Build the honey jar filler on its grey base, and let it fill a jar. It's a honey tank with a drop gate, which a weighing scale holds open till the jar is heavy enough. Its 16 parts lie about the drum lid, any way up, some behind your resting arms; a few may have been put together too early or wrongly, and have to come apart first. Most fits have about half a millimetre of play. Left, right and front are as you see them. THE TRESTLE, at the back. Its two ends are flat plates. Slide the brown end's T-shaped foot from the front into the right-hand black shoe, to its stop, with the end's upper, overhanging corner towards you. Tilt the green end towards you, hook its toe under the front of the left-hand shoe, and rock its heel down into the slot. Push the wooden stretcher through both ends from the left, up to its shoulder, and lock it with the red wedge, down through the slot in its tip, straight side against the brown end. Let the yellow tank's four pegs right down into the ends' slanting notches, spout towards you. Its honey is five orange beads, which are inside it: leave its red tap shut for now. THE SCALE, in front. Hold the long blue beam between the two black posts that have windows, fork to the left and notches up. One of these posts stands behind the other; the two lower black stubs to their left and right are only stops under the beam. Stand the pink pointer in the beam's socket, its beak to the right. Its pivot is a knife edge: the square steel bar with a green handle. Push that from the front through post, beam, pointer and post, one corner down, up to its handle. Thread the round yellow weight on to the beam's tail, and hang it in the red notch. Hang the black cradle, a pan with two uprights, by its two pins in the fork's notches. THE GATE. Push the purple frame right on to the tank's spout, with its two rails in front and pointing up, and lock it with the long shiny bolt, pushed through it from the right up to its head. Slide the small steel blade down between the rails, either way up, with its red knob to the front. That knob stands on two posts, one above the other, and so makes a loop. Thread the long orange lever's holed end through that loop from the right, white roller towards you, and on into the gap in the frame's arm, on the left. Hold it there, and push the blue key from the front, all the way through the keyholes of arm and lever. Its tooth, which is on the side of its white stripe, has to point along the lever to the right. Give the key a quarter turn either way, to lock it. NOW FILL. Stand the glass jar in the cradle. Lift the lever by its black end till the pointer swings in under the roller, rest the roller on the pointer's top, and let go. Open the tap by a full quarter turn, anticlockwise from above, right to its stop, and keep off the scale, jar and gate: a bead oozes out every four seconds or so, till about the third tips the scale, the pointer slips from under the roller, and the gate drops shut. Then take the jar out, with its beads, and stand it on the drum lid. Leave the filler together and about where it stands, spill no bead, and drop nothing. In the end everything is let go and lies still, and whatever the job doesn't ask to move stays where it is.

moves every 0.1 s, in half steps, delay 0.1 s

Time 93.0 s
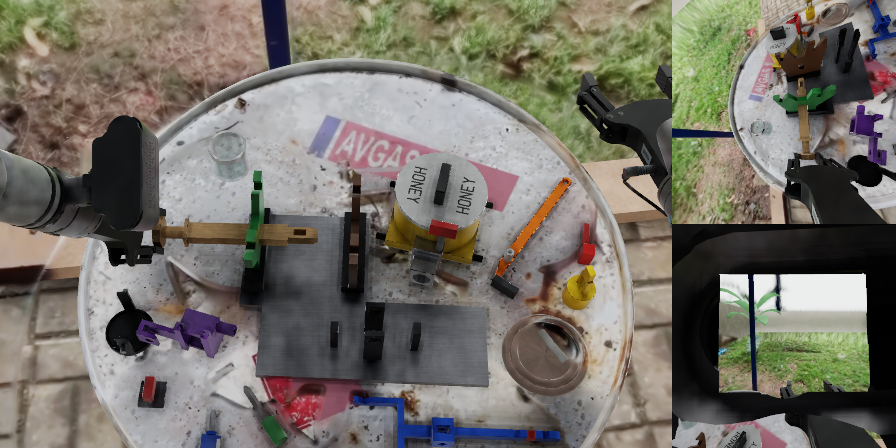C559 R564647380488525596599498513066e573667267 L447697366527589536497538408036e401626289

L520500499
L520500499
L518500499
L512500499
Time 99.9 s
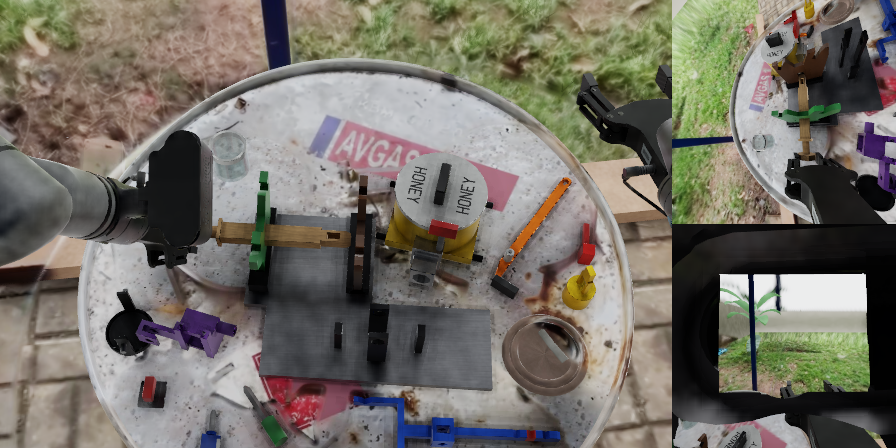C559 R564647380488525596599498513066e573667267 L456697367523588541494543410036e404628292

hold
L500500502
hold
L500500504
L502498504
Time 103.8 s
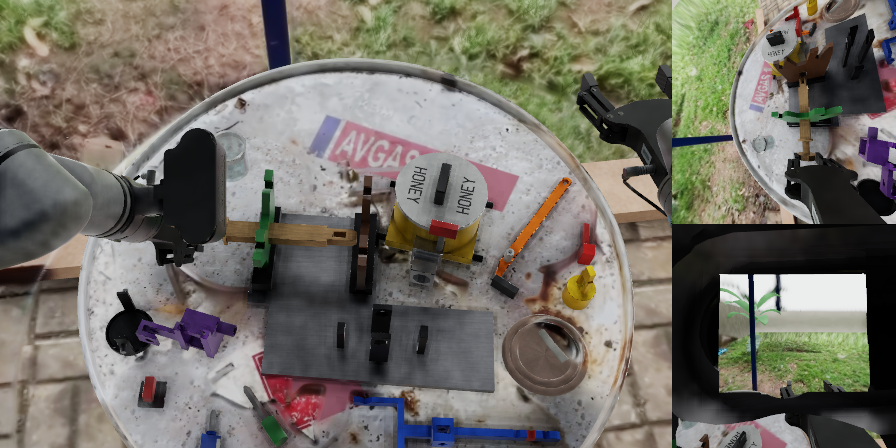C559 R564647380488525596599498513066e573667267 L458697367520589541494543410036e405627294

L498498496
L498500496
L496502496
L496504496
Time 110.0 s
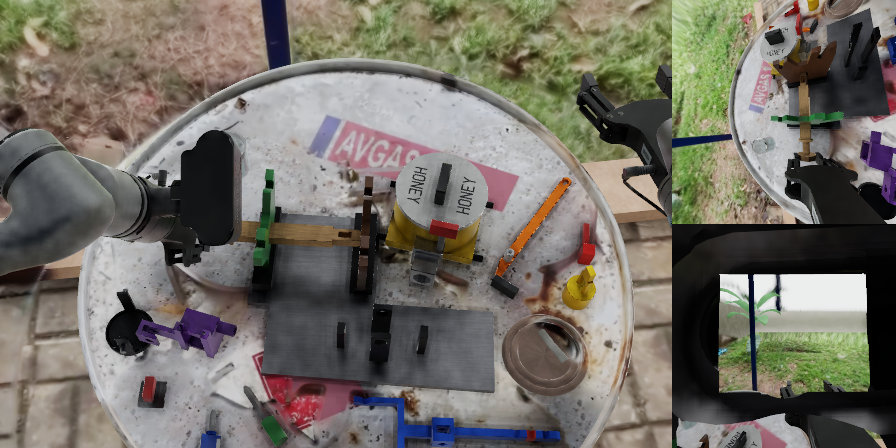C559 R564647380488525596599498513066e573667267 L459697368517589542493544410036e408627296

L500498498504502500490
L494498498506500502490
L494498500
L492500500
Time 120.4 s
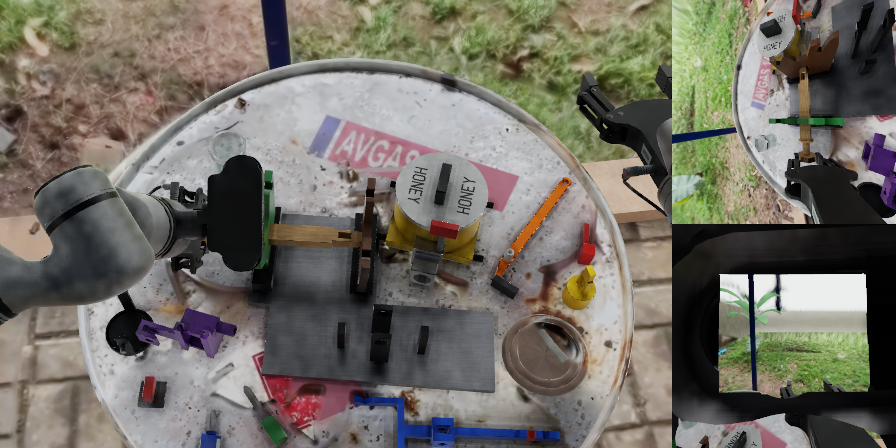C559 R564647380488525596599498513066e573667267 L459697367507587550492550414036e410629297

hold
L502498500
L502498498
L502498498
hold
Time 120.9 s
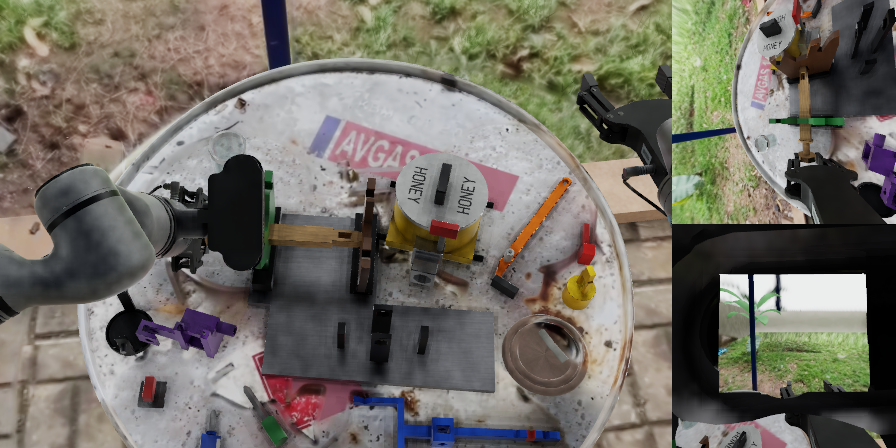C559 R564647380488525596599498513066e573667267 L459697367506587549492550414036e410629297

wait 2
L504498498
L506498498
L508498500
L510498499
L510500499
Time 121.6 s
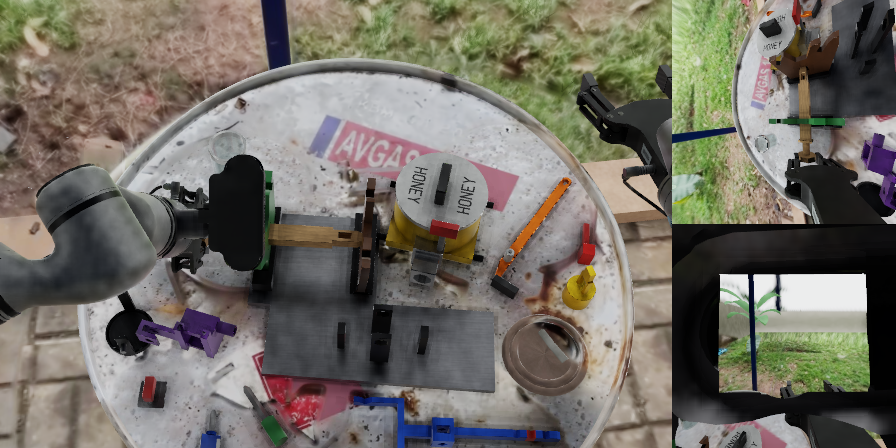C559 R564647380488525596599498513066e573667267 L459697367506587549492550414036e410629297

L508500500
L508498500
L508498500
L508500500
L508500500
L508498500
L508498500
L508498500
L508498500
L508498500
L508498500
L508500500
L510498499
L512498497502500502490
L514498497504498504490
L516500497504500504490
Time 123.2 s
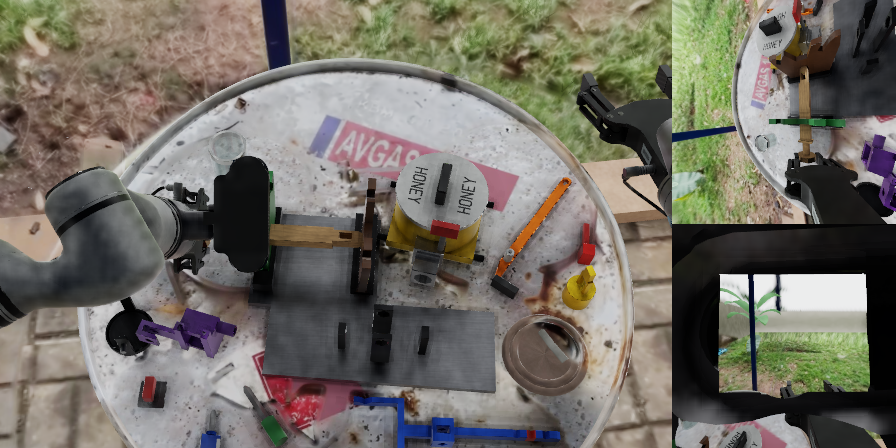C559 R564647380488525596599498513066e573667267 L460697367503586551492551414036e411629298

L516500497
L514498497
L512498499
L510498499
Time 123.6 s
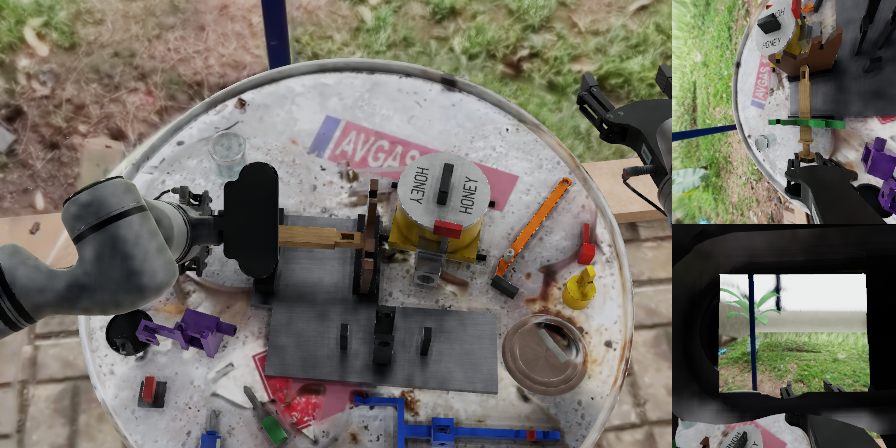C559 R564647380488525596599498513066e573667267 L460697366502586551492551415036e412629299

L510498499
L510498499
L510498499
L510498499
L510498499
L510498499
L510498499
L510498499
L510498499
L508498500
L504498500502500502490
L498498498
L494498498502500504490
L492498500
L488500501502500504490
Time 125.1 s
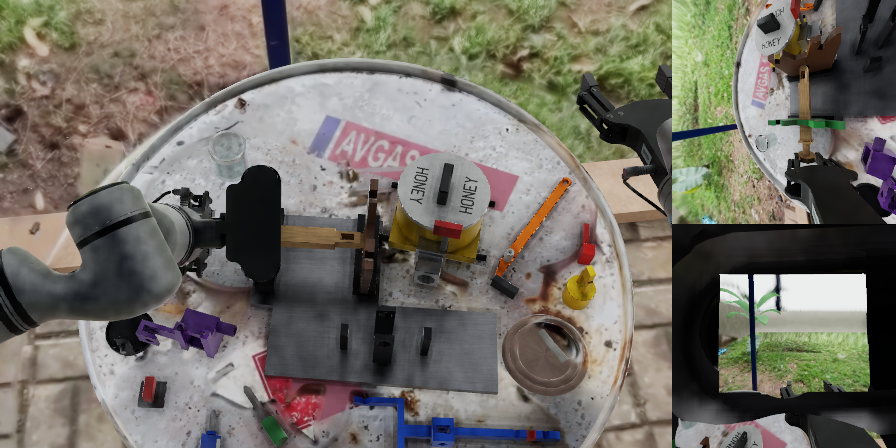C559 R564647380488525596599498513066e573667267 L460697366501585552491552415036e412629299

L490500501
L490500501
L490500501
L490500501
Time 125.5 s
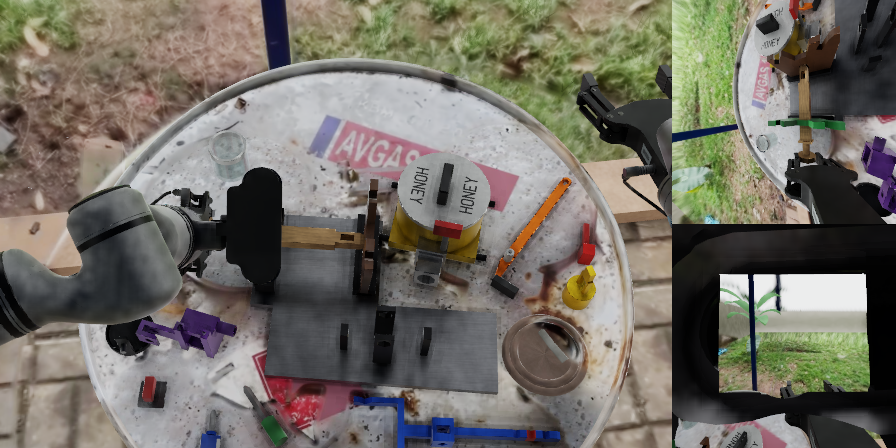C559 R564647380488525596599498513066e573667267 L460696366500585553491553416036e412629299

L490500501
L490500501
L490500501
L492500500
L494502500
L494502500
L494500500
L496500500
hold
L494502504498502502490
L493504508498504502490
L494504504
hold
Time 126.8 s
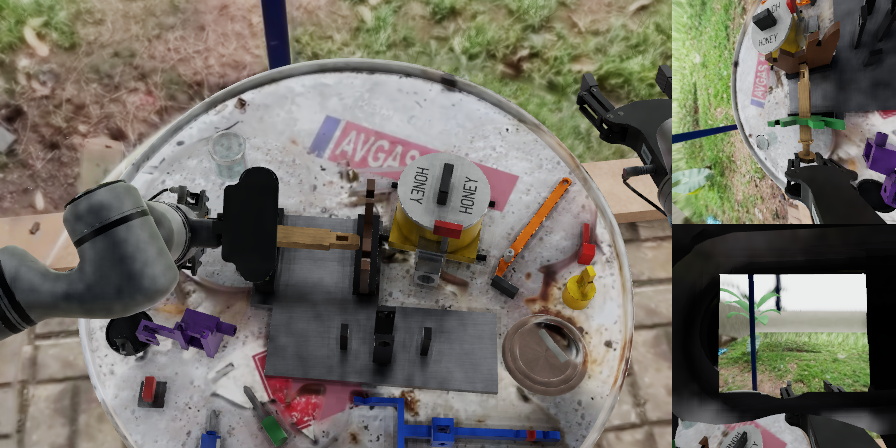C559 R564647380488525596599498513066e573667267 L459697367500585553488552416036e412629299

L504500502
L506500502
L510500501
L514500501
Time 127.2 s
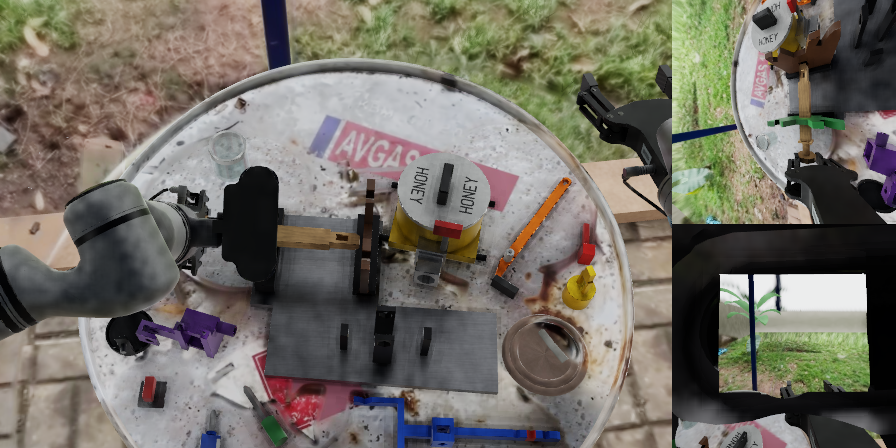C559 R564647380488525596599498513066e573667267 L459697367500585552489552415036e412629299

L516500501
L516498499
L516498499
L514498501
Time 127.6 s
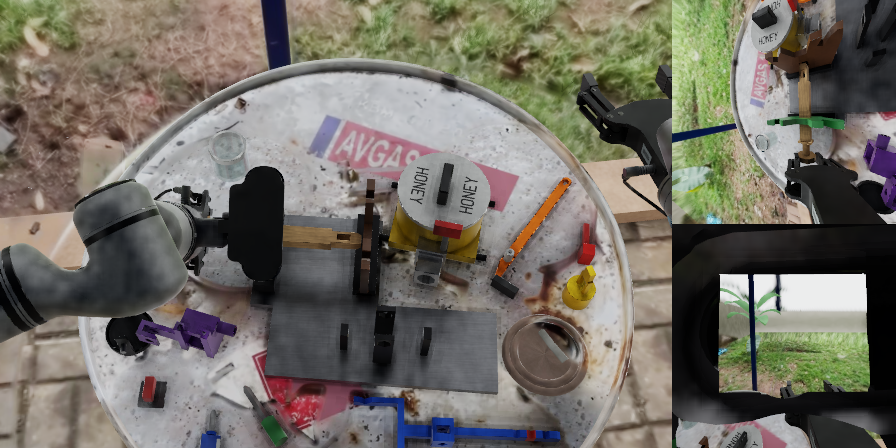C559 R564647380488525596599498513066e573667267 L459697367499585552489552415036e413629300

L514498501
L514498501
L514498501
L512498499
L512498499
L510500499
L508500500
L508500500
L508500500
L508500500
L508500500
L508500500
L508500500
L508500500
L508500500
L508498500
L504498504502502502490
L502496508506502508490
L502496506504500506490
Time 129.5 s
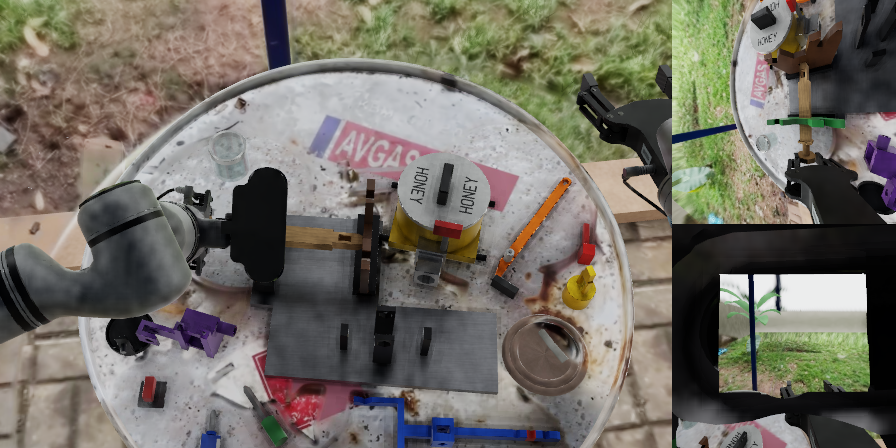C559 R564647380488525596599498513066e573667267 L460697368497584554487553416036e414629300

L502496502
L502496500
hold
L500498500
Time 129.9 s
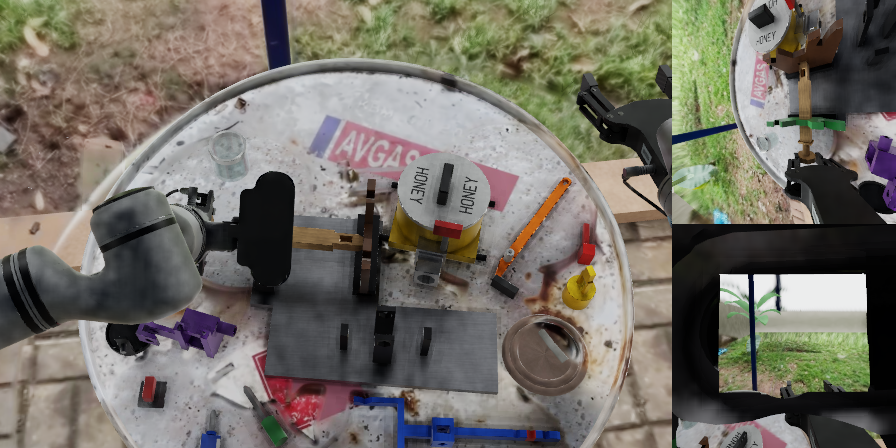C559 R564647380488525596599498513066e573667267 L460697367496584554487553416036e415629301

hold
L498500500
L496502502
L498502502
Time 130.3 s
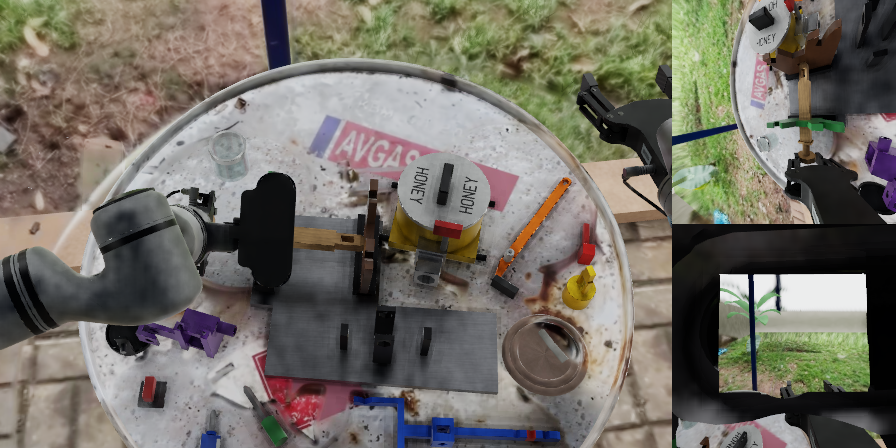C559 R564647380488525596599498513066e573667267 L461697367497584554486553416036e415629301

L498502504
L498502504
L498500504
L498498504
L498498504
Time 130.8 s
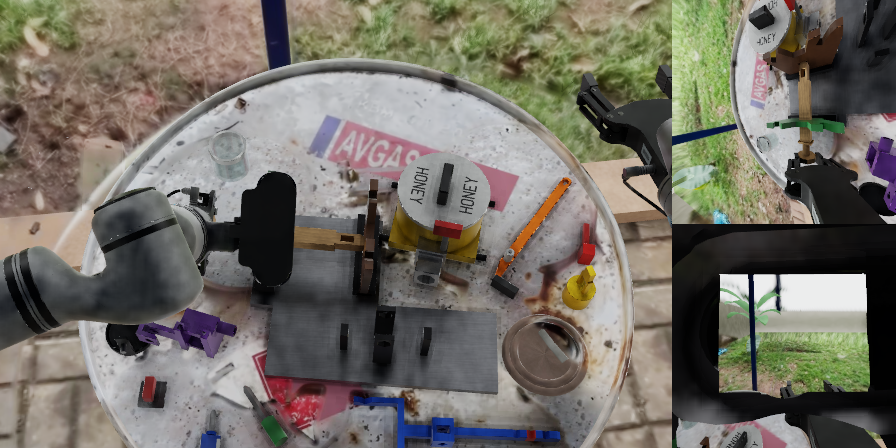C559 R564647380488525596599498513066e573667267 L461697368496584554486553416035e415630301

L496498502
L496498500
hold
hold
hold
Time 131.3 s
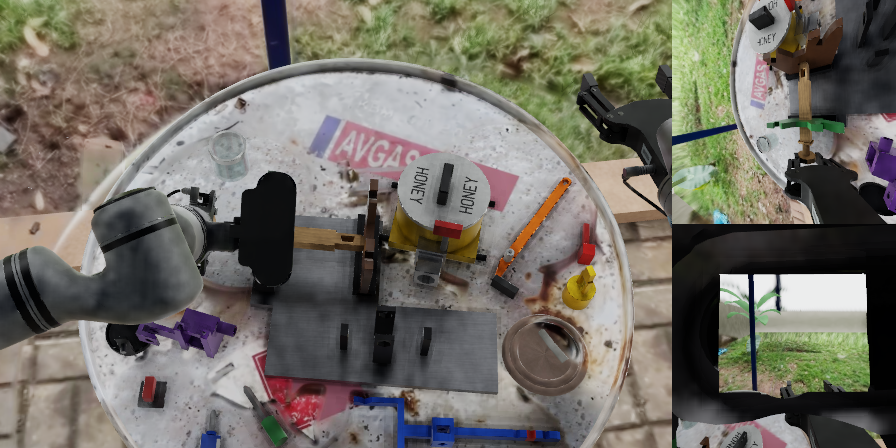C559 R564647380488525596599498513066e573667267 L461697368497584554486553416035e415629301

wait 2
L500500502
L504500502
L506500502
L508500501
L508500501
L508498501
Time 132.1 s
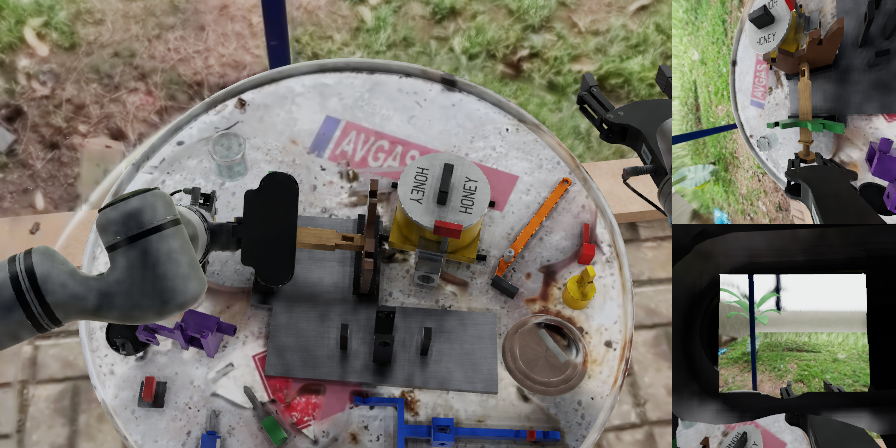C559 R564647380488525596599498513066e573667267 L461697368496584554487553416035e416630301

L508498501
L508500501
L508500500
L506500500
L506500500
L506500500
L506500500
L506500500
L506500500
L506500500
L506500500
L506500500
L508500501
L510500501502500500490
L510500501
L512500499500502502490
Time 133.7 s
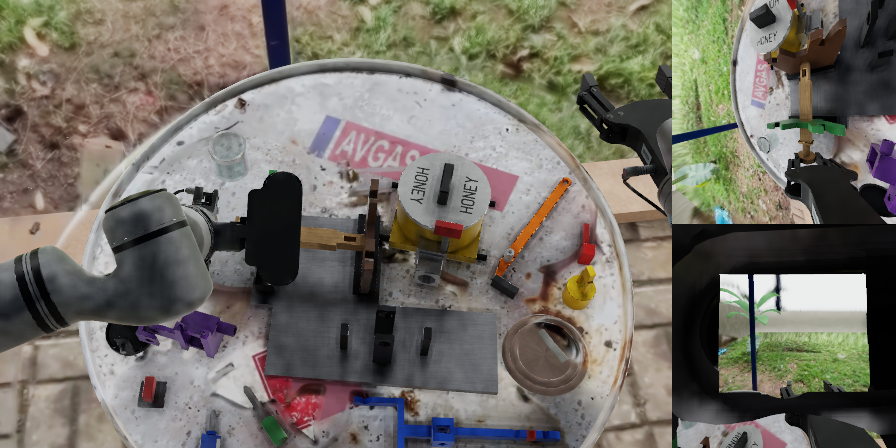C559 R564647380488525596599498513066e573667267 L461697368495584555487554417035e417630302

L510500499
L510500499
L508500500
L508500500
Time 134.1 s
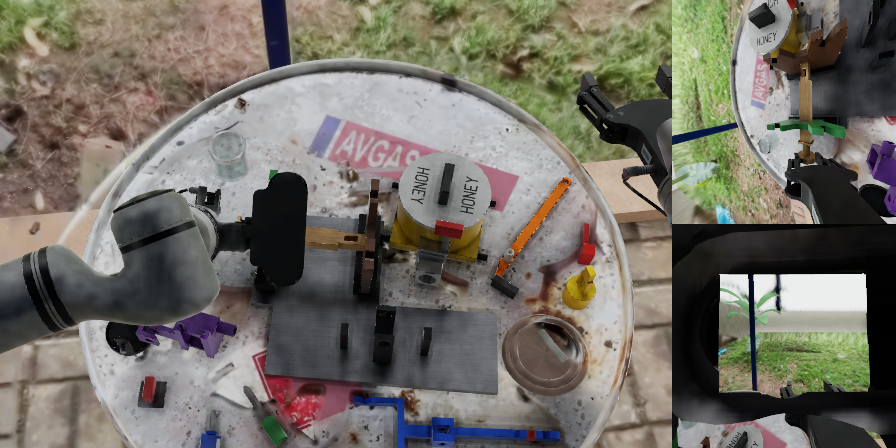C559 R564647380488525596599498513066e573667267 L462697368494584555486553417035e418630302

L508500500
L506500500
L506500500
L508500500
L508500500
L506500500
L506500500
L506500500
L506500500
L506500500500500498514
L506500500500500498511
L506500500500502500509
L486498503
L488500503
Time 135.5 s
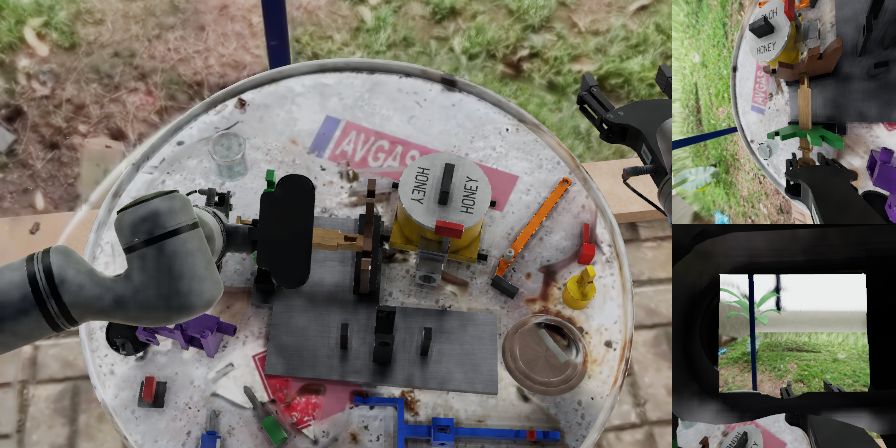C559 R564647380488525596599498513066e573667267 L464697367496584554486553417045e418630302

L490500503
L494500500
L496500500
hold
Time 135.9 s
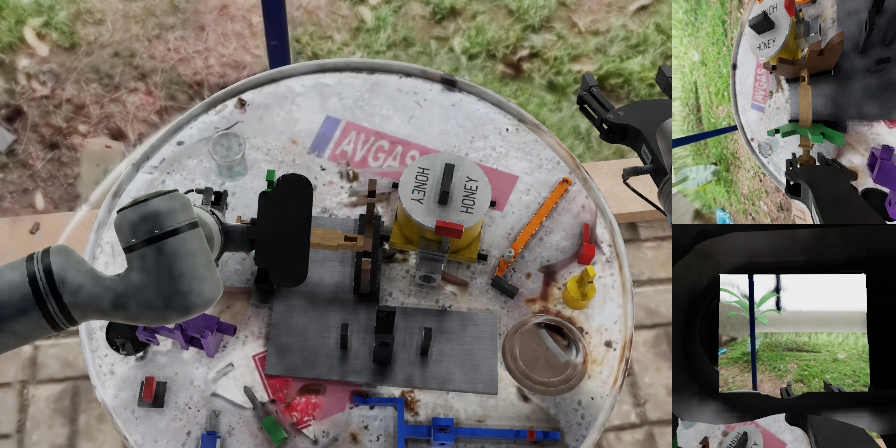C559 R564647380488525596599498513066e573667267 L463697368495584554486553417045e418630303

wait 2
L499486490
L501474482
L505466480
L505466480
